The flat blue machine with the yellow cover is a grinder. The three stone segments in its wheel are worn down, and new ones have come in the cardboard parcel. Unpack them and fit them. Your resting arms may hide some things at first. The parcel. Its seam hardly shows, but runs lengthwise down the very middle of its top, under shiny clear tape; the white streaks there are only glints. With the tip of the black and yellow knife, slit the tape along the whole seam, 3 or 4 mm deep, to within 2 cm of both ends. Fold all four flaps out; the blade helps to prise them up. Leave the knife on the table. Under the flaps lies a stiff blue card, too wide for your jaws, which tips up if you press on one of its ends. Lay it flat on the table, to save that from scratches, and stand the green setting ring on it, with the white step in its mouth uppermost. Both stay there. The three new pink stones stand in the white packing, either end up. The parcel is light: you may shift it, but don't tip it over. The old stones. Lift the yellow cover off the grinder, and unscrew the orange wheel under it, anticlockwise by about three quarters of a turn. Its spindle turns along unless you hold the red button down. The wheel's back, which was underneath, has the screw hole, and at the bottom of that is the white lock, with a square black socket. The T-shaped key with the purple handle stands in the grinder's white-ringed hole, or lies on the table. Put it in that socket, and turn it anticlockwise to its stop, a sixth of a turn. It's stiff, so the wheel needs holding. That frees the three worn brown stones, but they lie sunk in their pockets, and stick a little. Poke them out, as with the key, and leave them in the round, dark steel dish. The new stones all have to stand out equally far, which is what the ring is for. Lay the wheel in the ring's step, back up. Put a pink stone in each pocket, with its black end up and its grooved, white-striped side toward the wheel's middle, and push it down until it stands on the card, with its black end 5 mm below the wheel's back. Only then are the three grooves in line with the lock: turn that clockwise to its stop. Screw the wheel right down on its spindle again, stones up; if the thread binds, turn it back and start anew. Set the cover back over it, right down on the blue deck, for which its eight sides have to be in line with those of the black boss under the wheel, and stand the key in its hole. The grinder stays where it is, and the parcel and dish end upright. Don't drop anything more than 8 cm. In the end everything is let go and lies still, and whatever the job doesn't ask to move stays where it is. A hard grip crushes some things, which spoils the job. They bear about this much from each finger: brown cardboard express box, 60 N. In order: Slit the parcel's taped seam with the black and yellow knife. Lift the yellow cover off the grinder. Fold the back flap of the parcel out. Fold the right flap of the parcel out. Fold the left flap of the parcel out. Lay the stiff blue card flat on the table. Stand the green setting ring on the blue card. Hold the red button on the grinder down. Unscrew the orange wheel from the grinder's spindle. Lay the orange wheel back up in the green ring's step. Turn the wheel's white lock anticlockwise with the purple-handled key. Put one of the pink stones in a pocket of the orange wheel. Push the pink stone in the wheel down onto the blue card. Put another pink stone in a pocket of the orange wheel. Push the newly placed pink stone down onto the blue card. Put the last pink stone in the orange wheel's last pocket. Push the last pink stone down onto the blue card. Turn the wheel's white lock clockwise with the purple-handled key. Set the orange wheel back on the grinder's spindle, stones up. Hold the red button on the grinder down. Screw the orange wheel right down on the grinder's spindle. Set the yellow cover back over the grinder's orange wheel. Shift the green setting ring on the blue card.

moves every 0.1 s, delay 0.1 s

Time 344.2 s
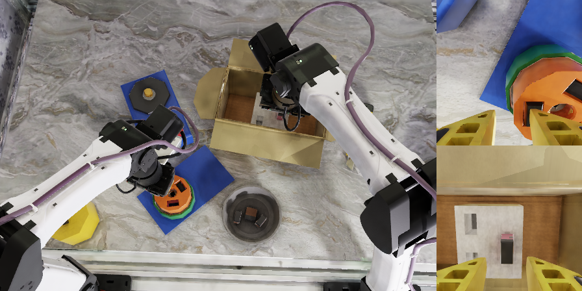C570 R533698346507595529598500479030 L463718308500600502593501464025

L496515494
L497513494
L497511494
L496510493
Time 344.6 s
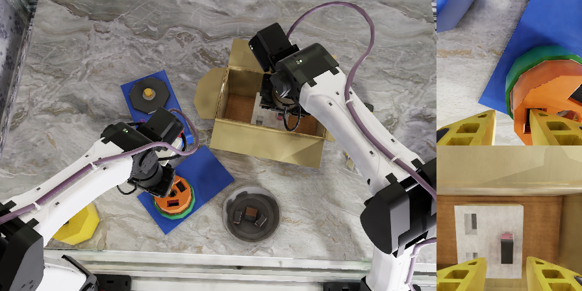C570 R533698346507595529598500479030 L463720308500600502593501464025

L496510493
L496510493498500502500
L495509493497500502500
L495509492497500502500
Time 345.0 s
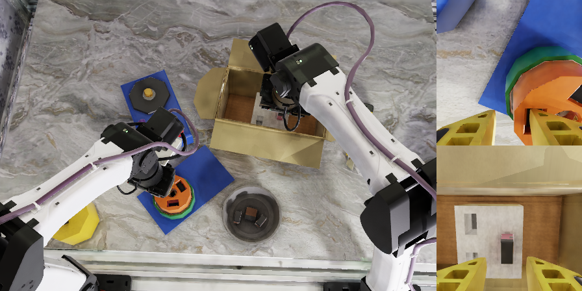C570 R533698346507595529598500479030 L463720308500600502593501464025

L495509493497500502500
L495509493497500502500
L495509493497500502500
L496509493497500502500
L496509493497500502500
L496509493498500502500
R499505503501500501500 L492496487495500504500
R497509505502500502500 L488483481492500505500
R497511505 L486480480491500506500
R497516503 L492469491497499503500
R498519502 L498461503503498499500
R499517501 L500465505505498498500
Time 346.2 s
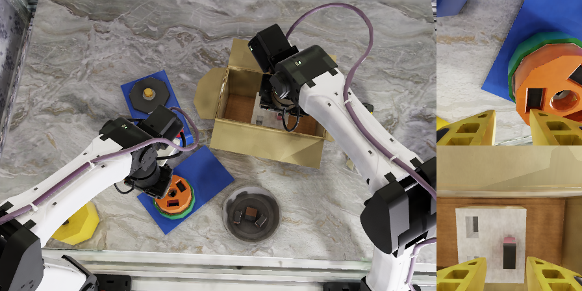C570 R532700347506595530598500479030 L462716306497600498593502464025

R500517499500500500500 L493466512510494499500
R501518497499500500500 L485468518514489500500
R501516497 L479467526518484500507
R501511498 L476463533522481501507
